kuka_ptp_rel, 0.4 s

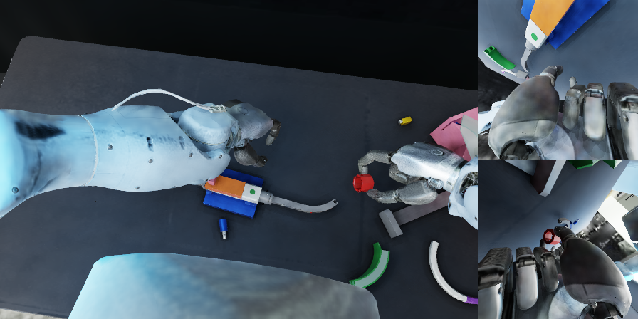R joints 110 -58 -59 84 -68 -15 30, 411 -257 69, -16 53 -83, -98 -17 8, 30, tips -53 -74 198, -51 -111 199, -27 -76 98, -7 -80 92, 11 -87 83. L joints 106 -10 -48 80 -54 -11 -14, 473 -55 62, -11 -24 -97, 97 -23 -5, 28, tips -48 78 196, -47 114 196, -22 76 100, -3 78 94, 16 85 83. Camera 201 -15 773, 33 2 -94, 5 -100 0

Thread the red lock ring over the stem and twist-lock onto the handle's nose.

R: PTP_REL {A1 -2.27, A2 6.42, A3 -1.05, A4 0.31, A5 -15.11, A6 -8.38, A7 -2.66}
R: GRIP(0.0)
L: PTP_REL {A1 -0.27, A2 -0.33, A3 0.52, A4 0.02, A5 -0.51, A6 0.38, A7 -0.18}
L: GRIP(29.5)
